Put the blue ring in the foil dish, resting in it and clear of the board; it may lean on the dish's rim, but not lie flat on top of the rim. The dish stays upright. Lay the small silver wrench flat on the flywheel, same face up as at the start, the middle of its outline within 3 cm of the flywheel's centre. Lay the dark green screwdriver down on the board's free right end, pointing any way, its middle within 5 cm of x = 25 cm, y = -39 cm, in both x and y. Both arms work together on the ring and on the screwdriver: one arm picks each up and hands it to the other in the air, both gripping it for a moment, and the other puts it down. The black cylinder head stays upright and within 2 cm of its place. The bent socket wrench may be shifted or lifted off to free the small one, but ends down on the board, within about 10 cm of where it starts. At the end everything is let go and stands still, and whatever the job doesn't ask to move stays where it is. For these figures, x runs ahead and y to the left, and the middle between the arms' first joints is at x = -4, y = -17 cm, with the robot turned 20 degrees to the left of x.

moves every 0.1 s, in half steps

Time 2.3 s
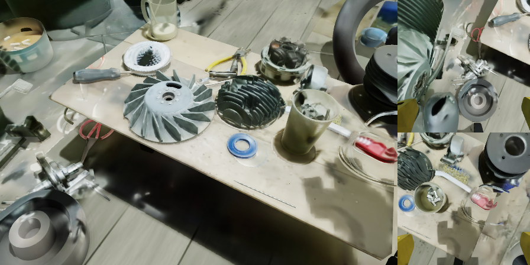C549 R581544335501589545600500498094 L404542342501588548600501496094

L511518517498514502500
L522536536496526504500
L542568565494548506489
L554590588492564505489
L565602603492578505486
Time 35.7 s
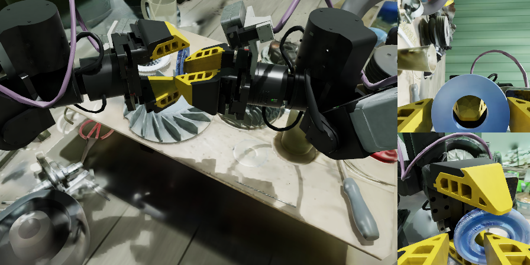C549 R496564333402501519519501598030 L499565339595502532502400502063

hold
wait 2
R524500494
R549500489
R572498497495502486500
R582498506488502471500
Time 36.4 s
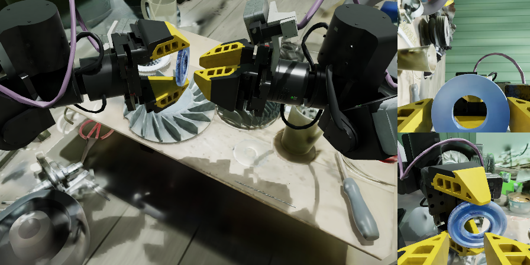C549 R504562334403503524524499597030 L499565339595502532502400502063

R579496523479502448500 L493510520503502514500
R572500537470504434500 L483522541506502526500
R573520541459506421506 L469540572513504549500
R583538540448510410506 L456564591514506565500
R595542543444514404507 L449588597513510581500
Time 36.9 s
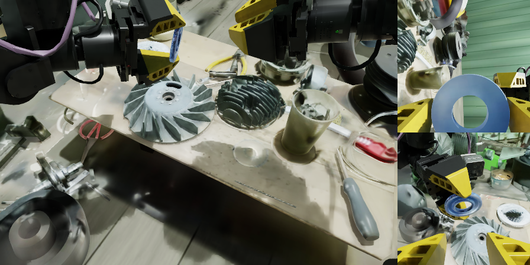C549 R515552346410532531530493595036 L496564354592516536521403491063

R604540539443516400500 L446608593510512591500
R599540523446512408500 L440622586507514597500
R588546504449510418500 L434624582507514599500
R564558478456504443500 L426624583507514599500
R539560463462502465500 L420618585507512599500
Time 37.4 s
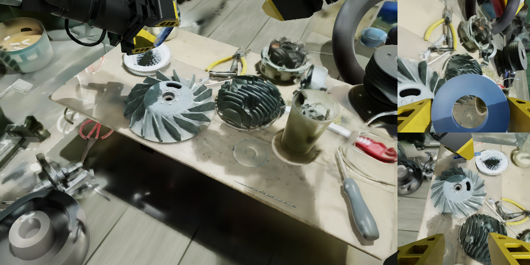C549 R528551355436571530537494593038 L488577379573556539566428478063

R522550467471500482500 L416612586509510599500
R511532481482500493500 L412606586509508599500
R505522492488498497500 L410600584509508597500
R502518496490498499500 L410594584508506595500
R500516498490500499500 L413582568504504584500
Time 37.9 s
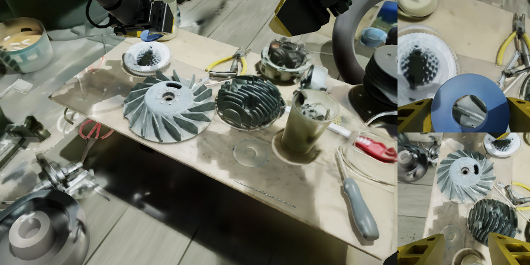C549 R530555352441577523536499593038 L479591401538580546592475469063

R500510500494500500500 L420572555503504574500
L434552522496502552500
R498496500 L450534501494500534500
R498494500 L463524487491500519500
R498494502 L473518488491498511500
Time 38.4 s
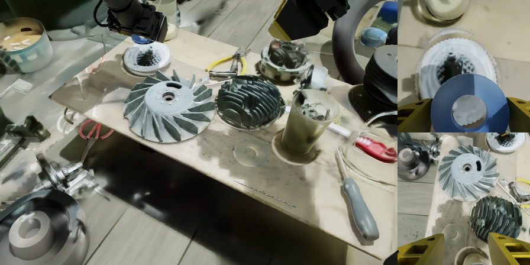C549 R531557352441578521536502593038 L473597407519586548594498466063

R498494502 L477514490491498507500
R498496502 L479514491491498507500
R500498500 L482512493494498506500
L488512495496498504500
L494510496
